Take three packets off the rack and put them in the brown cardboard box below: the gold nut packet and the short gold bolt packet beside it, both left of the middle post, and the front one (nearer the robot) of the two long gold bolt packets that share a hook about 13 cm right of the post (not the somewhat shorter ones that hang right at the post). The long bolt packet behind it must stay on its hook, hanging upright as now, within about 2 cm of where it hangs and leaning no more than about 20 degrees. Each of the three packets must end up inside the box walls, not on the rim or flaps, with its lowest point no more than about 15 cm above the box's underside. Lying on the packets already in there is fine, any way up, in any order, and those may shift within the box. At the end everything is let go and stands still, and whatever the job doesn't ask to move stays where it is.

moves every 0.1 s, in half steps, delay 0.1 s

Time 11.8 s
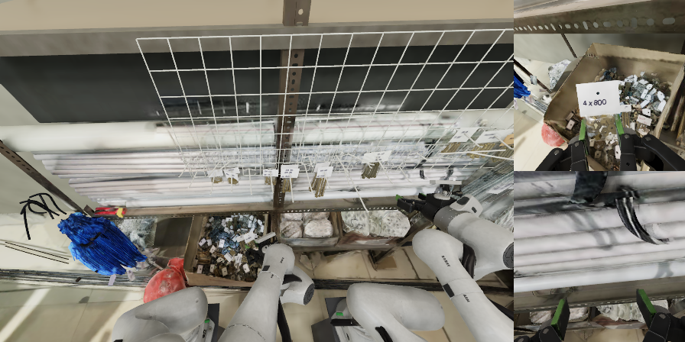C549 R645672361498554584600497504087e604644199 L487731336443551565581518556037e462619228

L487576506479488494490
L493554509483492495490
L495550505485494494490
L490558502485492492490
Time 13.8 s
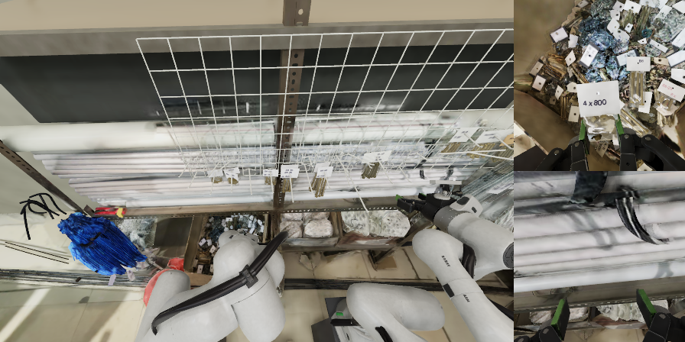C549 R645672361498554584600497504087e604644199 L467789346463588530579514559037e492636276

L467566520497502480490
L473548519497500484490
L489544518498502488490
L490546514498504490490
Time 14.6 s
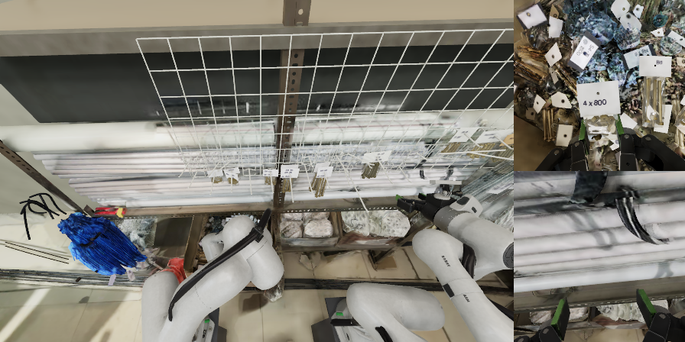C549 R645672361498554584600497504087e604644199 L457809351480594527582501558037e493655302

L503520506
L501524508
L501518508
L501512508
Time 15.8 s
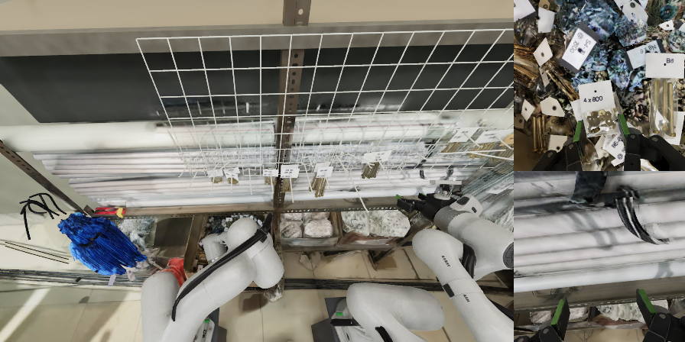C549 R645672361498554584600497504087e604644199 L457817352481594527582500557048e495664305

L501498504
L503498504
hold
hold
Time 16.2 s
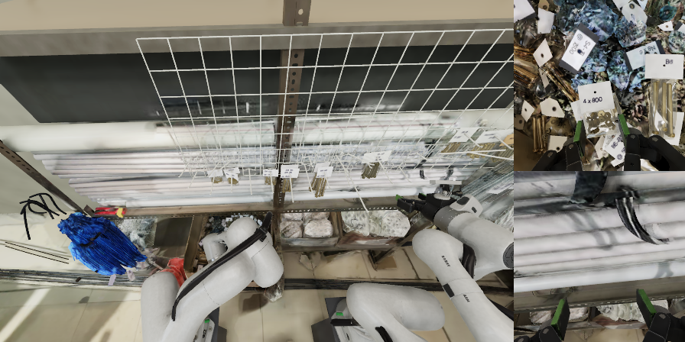C549 R645672361498554584600497504087e604644199 L457817352481594527582500557048e494664305

hold
hold
L501474496
L505448491
L510408486507500507500
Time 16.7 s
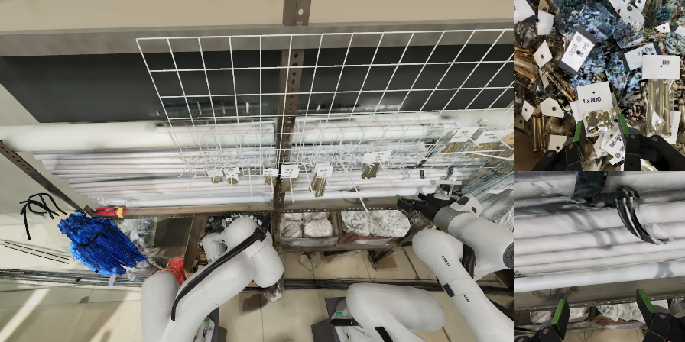C549 R645672361498554584600497504087e604644199 L457814353481594527582500557048e494661303

L516390485512500512500
L526382485522502523500
L528382487527504528500
L529380491531504527500
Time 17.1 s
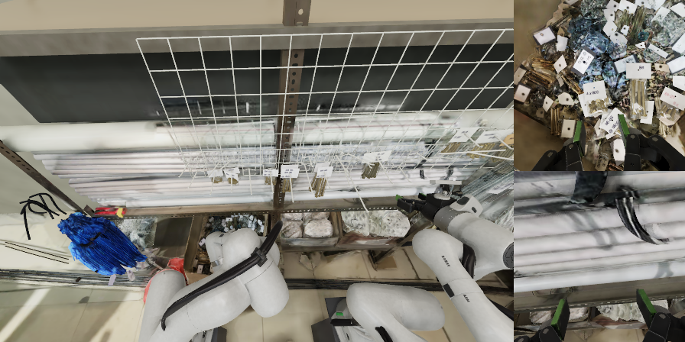C549 R645672361498554584600497504087e604644199 L461793351472589537583503556048e495644281

L528376487530504523500
L526372487528504520500e443466311
L528372487525504518500e426474328
L528374483525506514500
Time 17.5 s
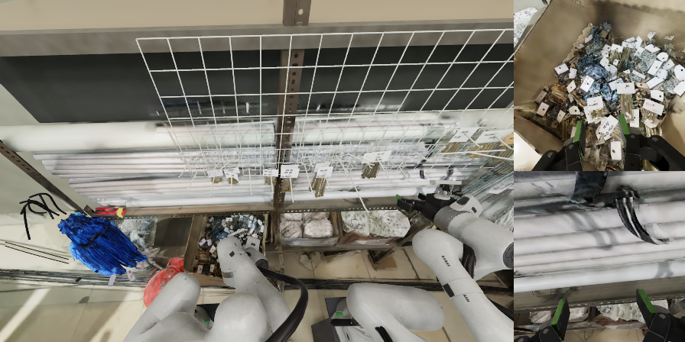C549 R645672361498554584600497504087e604644199 L467769349461575554584505553048e489637241

L527378481522506512500
L524382484522508510500
L526382483522506508500
L525382481521508506500
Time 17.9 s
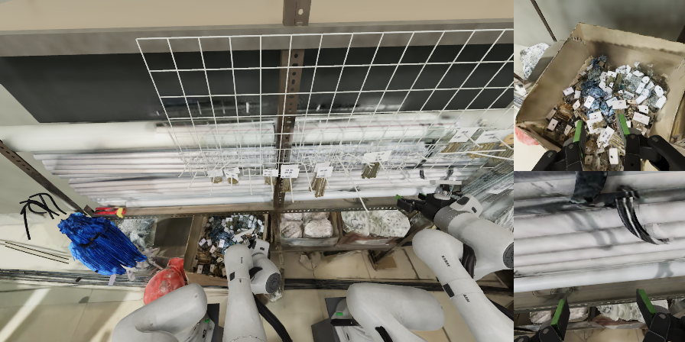C549 R645672361498554584600497504087e604644199 L473744345458561567587504550048e470636214

L525380481521508506500
L527382481519508507500
L527382481519508507500
L529382481519508505500e420554447
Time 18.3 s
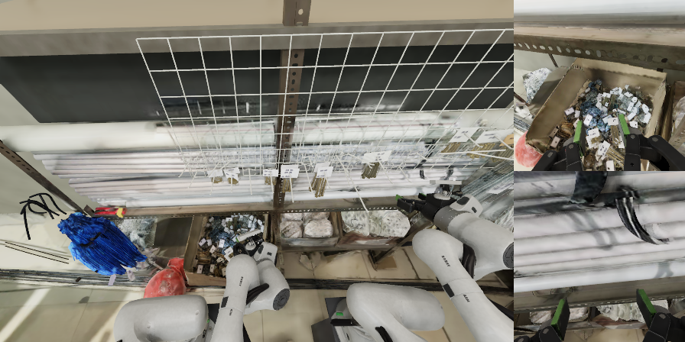C549 R645672361498554584600497504087e604644199 L479720341460549578589502545048e449642197

L527382481519510505500e429558453
L530384483521510505500
L530386485521510505500
L533384488521510506500
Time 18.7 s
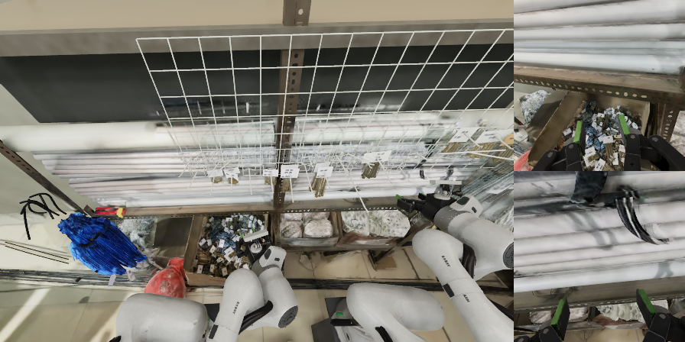C549 R645672361498554584600497504087e604644199 L485696337464535587592499538048e436653189

L533382490521510506500
L535384494521512506500
L538384498523514506500
L542386509526516508500
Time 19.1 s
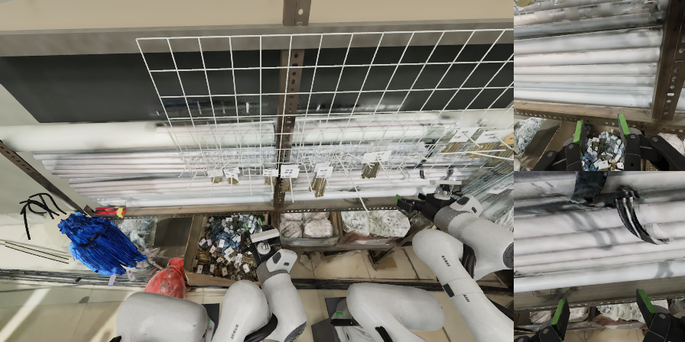C549 R645672361498554584600497504087e604644199 L493672335471519594595498530048e433662185

L543388517528516507500
L549392528530518507500
L552394532530520509500e566516507
L541416527524516508500e557506511
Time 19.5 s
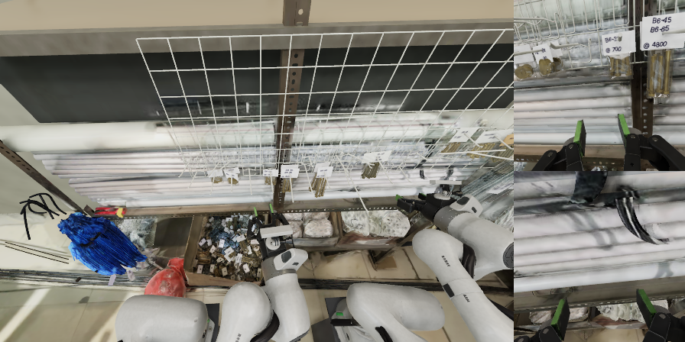C549 R645672361498554584600497504087e604644199 L502649338482498598598498518048e440669185

L532436521517512505500
L519468507509506503500
L508488501
hold
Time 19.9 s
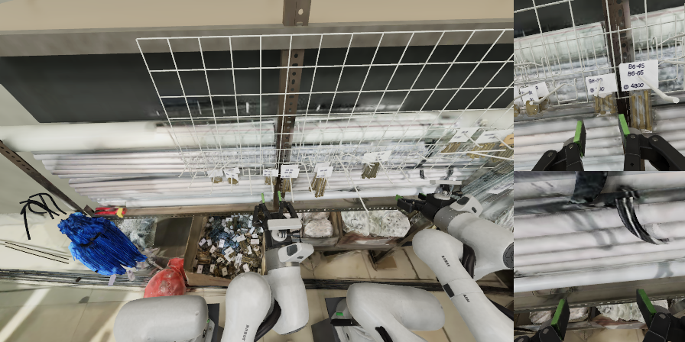C549 R645672361498554584600497504087e604644199 L507638342489488599599501511048e448671186

hold
hold
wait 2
L501500516
L502498534
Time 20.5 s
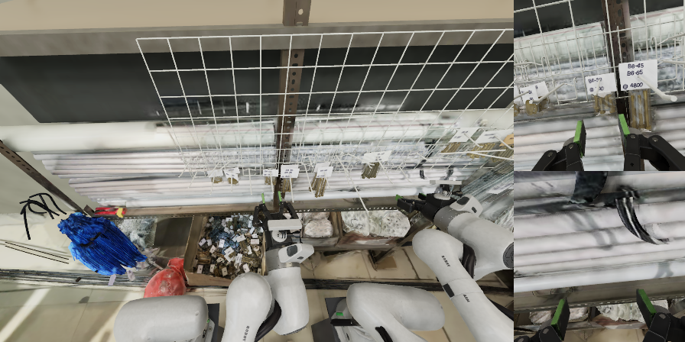C549 R645672361498554584600497504087e604644199 L508638342489488599599500511048e448671186

L502496550
L506494550
L505496532e529476517
L504498522e516476511
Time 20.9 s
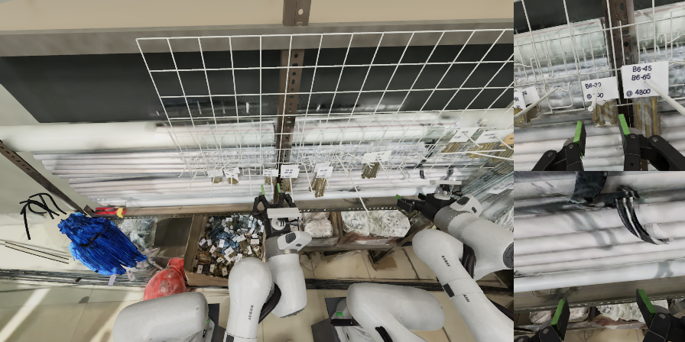C549 R645672361498554584600497504087e604644199 L507638351489487599599500511048e458669190

L501498518
L499496520
L501498518
L501498516
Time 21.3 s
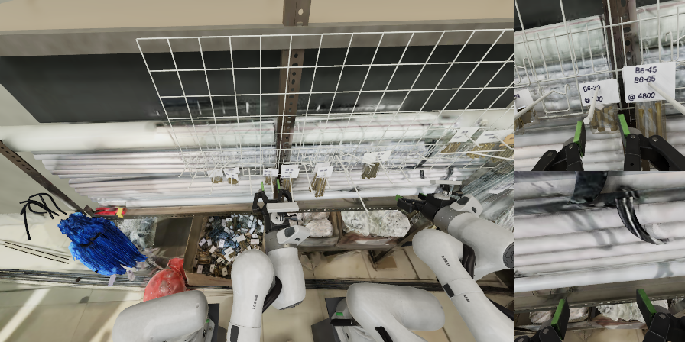C549 R645672361498554584600497504087e604644199 L507638354489488599599500511048e461666192

L502498514
L501498516e512484510
L500498514e510482510
L502498510500502500460
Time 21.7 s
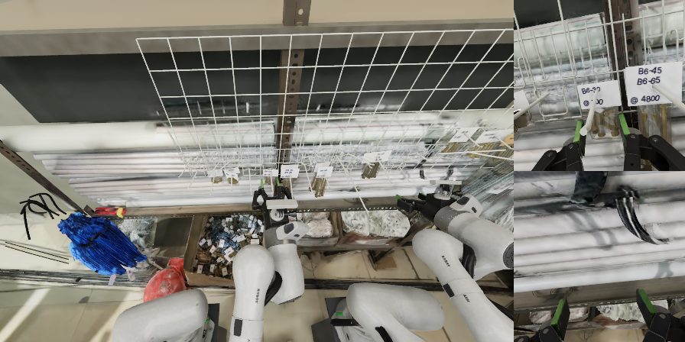C549 R645672361498554584600497504087e604644199 L507638357489487599599500511048e464666193

L503496504500502500460
L503498504500500500460
L500498502500500500463
L500498502500500500464
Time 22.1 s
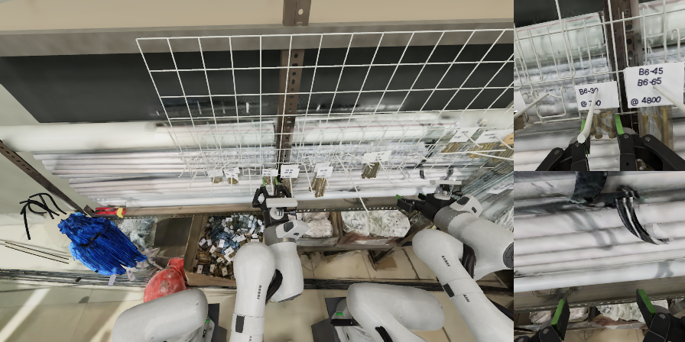C549 R645672361498554584600497504087e604644199 L507638358490488599599500510036e464664194

L500498502500500500464
L501496482
L501496459
L501496437
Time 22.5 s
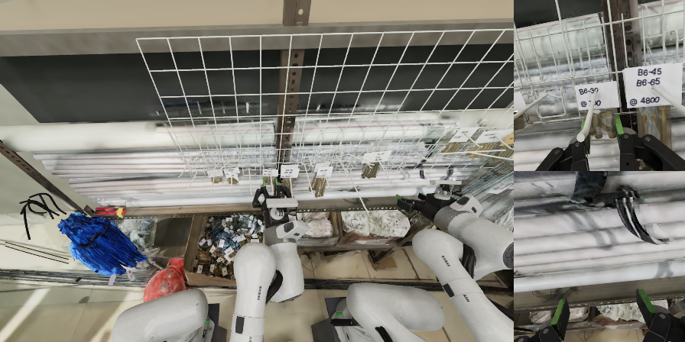C549 R645672361498554584600497504087e604644199 L508638356490487599599500510036e462664193

L496500430
L495500438
L498498450
L500498465e452488492
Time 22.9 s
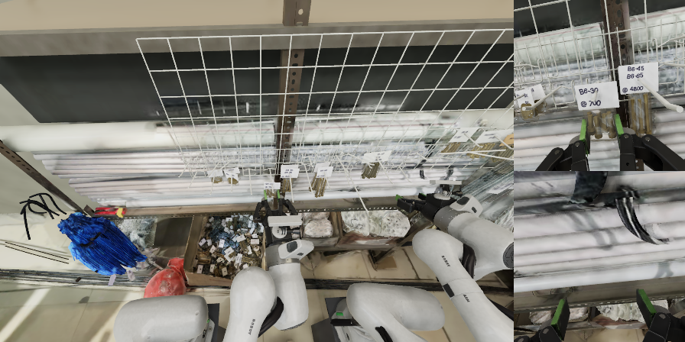C549 R645672361498554584600497504087e604644199 L508637343490488599599500510036e447665187

L499496472e459482495
L500494478
L500492478
L500496488
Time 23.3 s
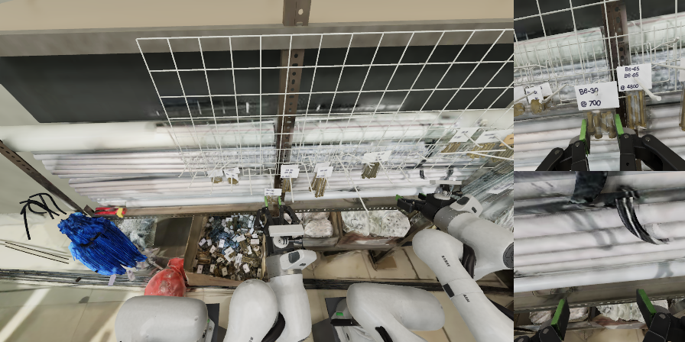C549 R645672361498554584600497504087e604644199 L508636337490488599599500510036e440663186

L498496490
L500496488e478484502
L499496484e472480501
L501496482
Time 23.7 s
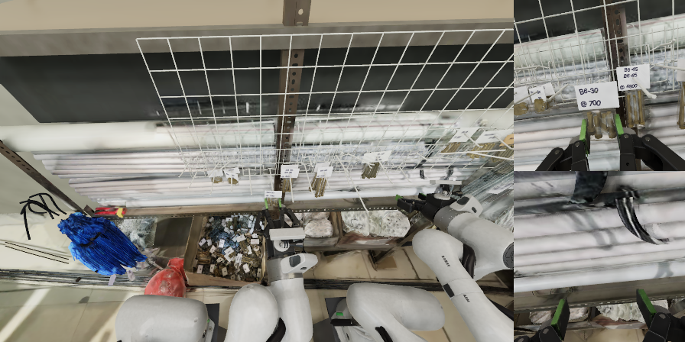C549 R645672361498554584600497504087e604644199 L508636335490487599599500510036e437663186

L500498486
L499498492
hold
Le494492501
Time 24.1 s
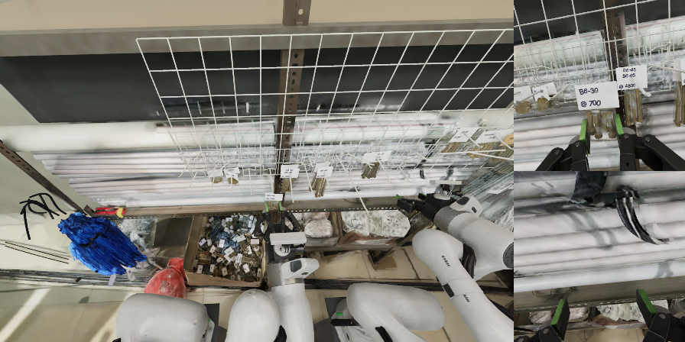C549 R645672361498554584600497504087e604644199 L508636332490488599599500510036e433661186

Le494492501
hold
hold
hold
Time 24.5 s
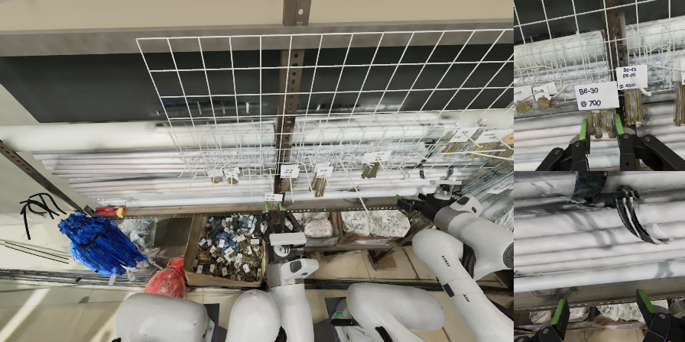C549 R645672361498554584600497504087e604644199 L508636332490488599599500510036e432660186

hold
L500530500496500499490
L502562500492500499490
L500560498492500499490
L497552494491498497490
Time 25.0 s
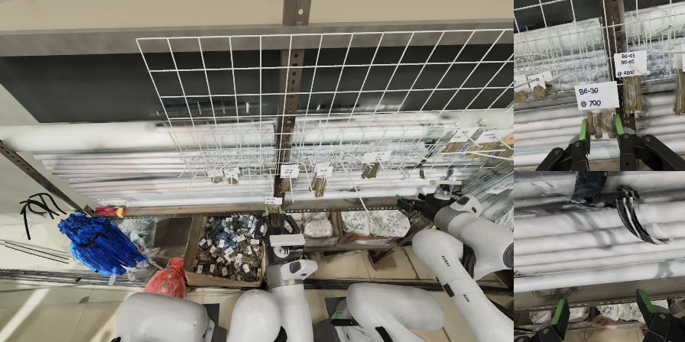C549 R645672361498554584600497504087e604644199 L508643332490491599599501510036e431659186

L498560498489498498490
L498580498488498500490
L498556498492498499490
L494552499490494500490
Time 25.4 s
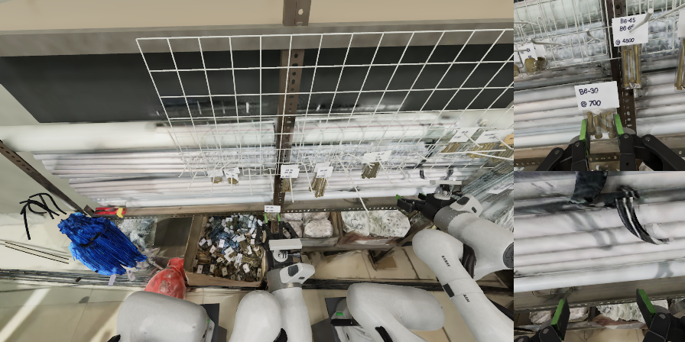C549 R645672361498554584600497504087e604644199 L508655332489498599599501511036e429656187

L492562503486492500490
L490578504482490501490
L492552503488492500490
L490550504488490500490
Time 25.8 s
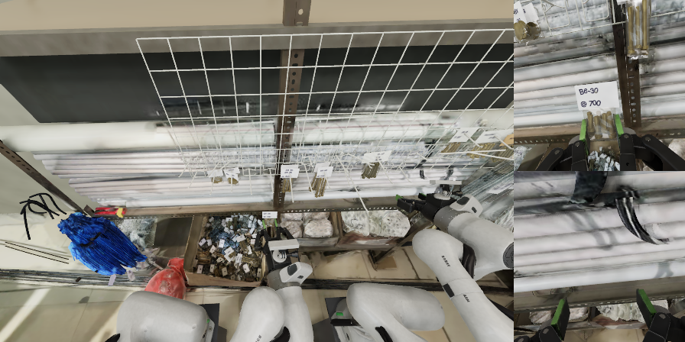C549 R645672361498554584600497504087e604644199 L506668333483508598599503517036e430651189

L489560506484488501490
L487578508480486501490
L493550507488492500490
L491550508488492500490
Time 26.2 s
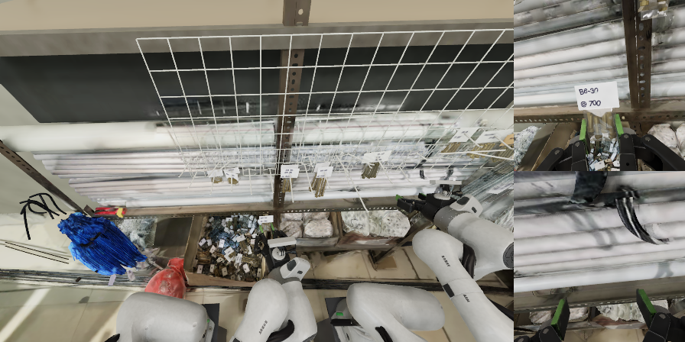C549 R645672361498554584600497504087e604644199 L504680334475519595597506524036e434644193

L487562506486492500490
L485578509482488499490
L491552508488492500490
L493550505488492500490
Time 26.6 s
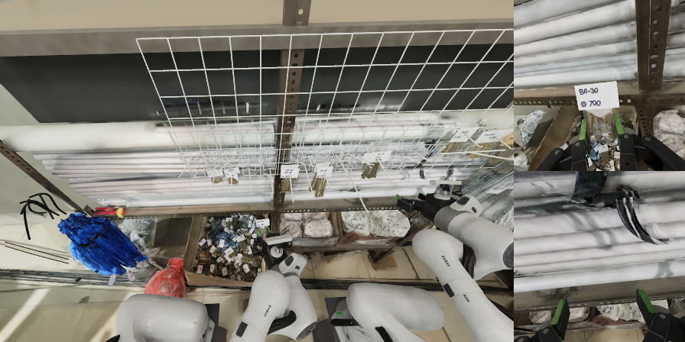C549 R645672361498554584600497504087e604644199 L501693336469529591595509529036e439639196

L489560504486492498490
L483576509482490499490
L492552512488494500490
L493552509488494500490
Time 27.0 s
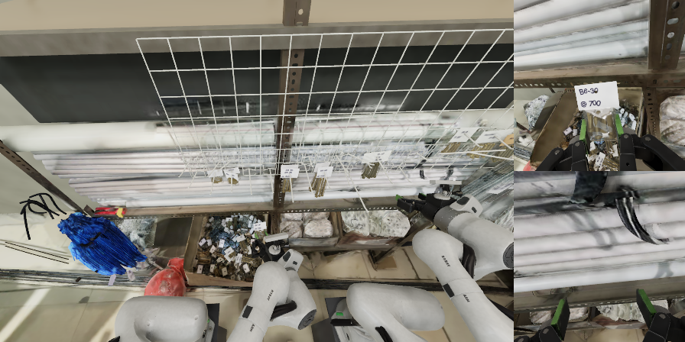C549 R645672361498554584600497504087e604644199 L498705337464538585593512534036e445634202

L491560506487492498490
L483578509482490499490
L492554512488494500490
L493552507487494498490
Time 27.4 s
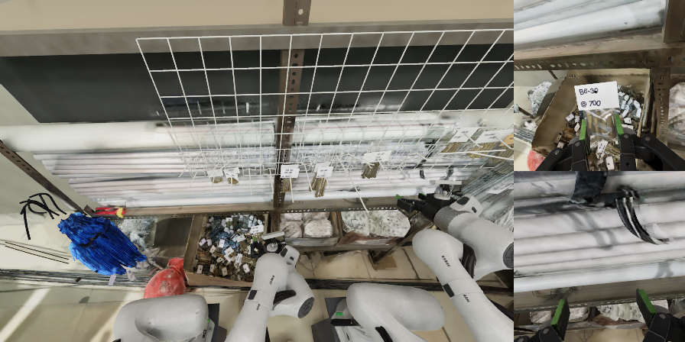C549 R645672361498554584600497504087e604644199 L496717339460547579591516537036e453630208

L490558504487492498490
L483576509482490499490
L490554512488494500490
L493554509487494498490e542500531
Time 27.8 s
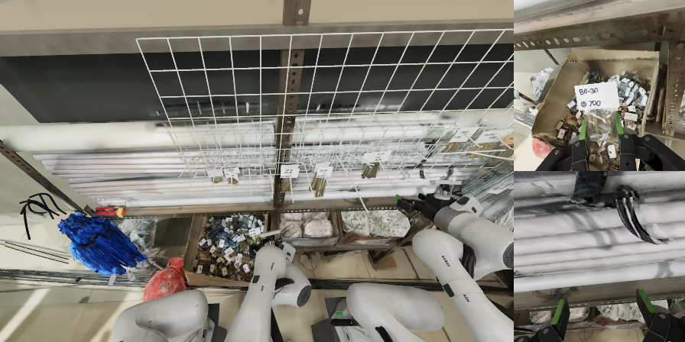C549 R645672361498554584600497504087e604644199 L493729340456555571589519541036e461627216

L490560504486494498490
L483576509482492499490
L490554512487494498490
L493554507487494498490
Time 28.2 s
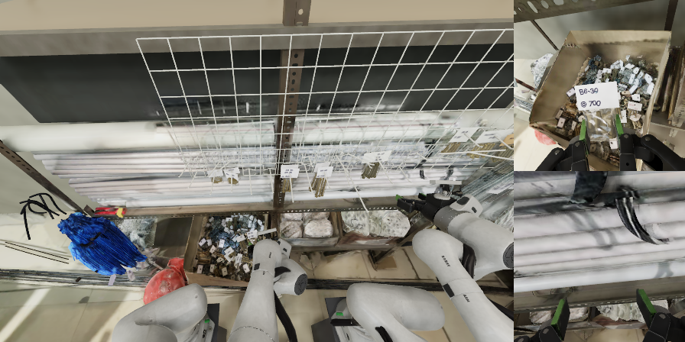C549 R645672361498554584600497504087e604644199 L490741342453562563588523543036e469626224

L490562502487494498490
L483578507481492497490
L488556512487496496490
L491554506487496496490
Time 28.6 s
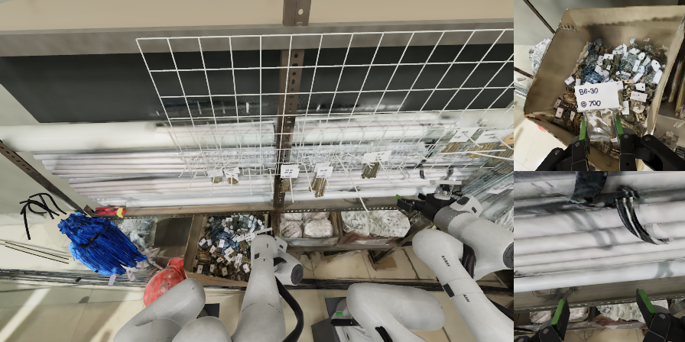C549 R645672361498554584600497504087e604644199 L487753343452569554586526544036e477627234

L488562500487496494490
L483576505483494493490
L488554512487496494490
L490554504487498494490e530518544
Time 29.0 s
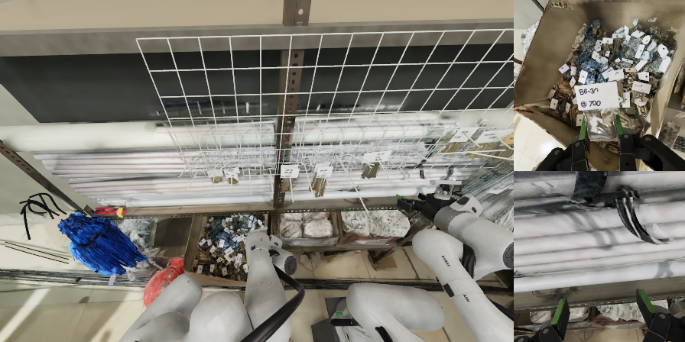C549 R645672361498554584600497504087e604644199 L484765345453576546586527544036e484628245

L489562498486498492490e530522546
L478578504484498491490
L484558511488498492490
L489554506488500488490
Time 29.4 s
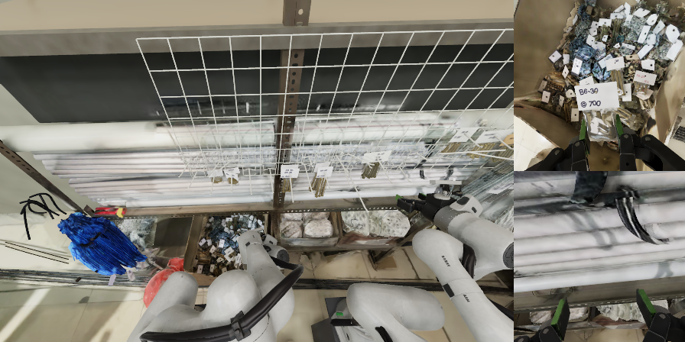C549 R645672361498554584600497504087e604644199 L482777346457582537587526543036e489632256

L486560498487502484490
L475576498486502478490
L479552506491502485490
L486550500491504483490
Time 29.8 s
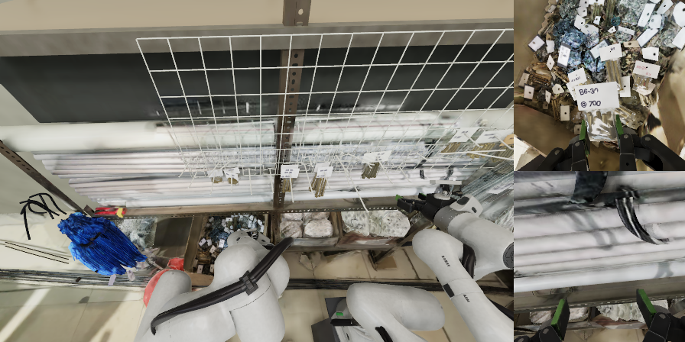C549 R645672361498554584600497504087e604644199 L478789346467589531590520540036e491635272

L486558492490506477490
L479560495490504475490
L472560505490504477490
L492556499491506481490
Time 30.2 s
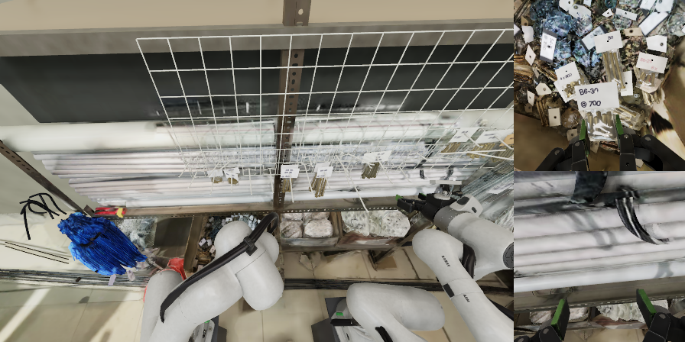C549 R645672361498554584600497504087e604644199 L474799347481595526593509536036e490641291

L491558495493504483490
L487548498496502487490
L496536499497502492490
L502528498
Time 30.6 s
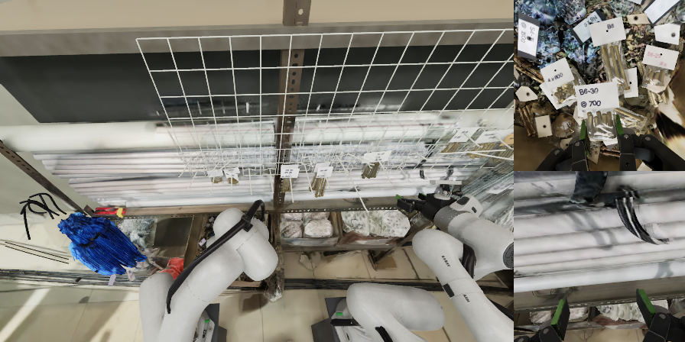C549 R645672361498554584600497504087e604644199 L472809347492597522594501533036e487649306

L502524500e520532497
L500520500e519530495
L498518500
L498516500
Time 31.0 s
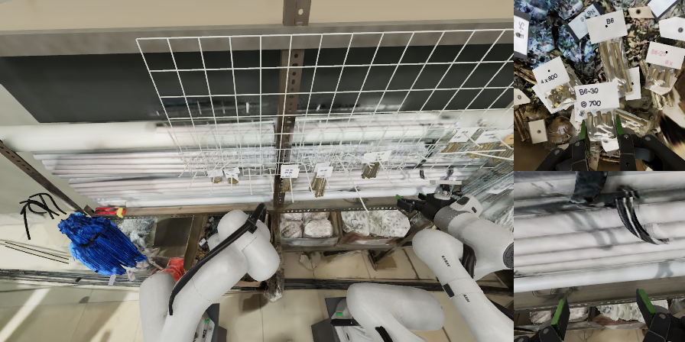C549 R645672361498554584600497504087e604644199 L472814347492597521595500533036e490654307

L496516499
L498514498500500498514
L500514498500500498512
L499508496500500500512e509514494
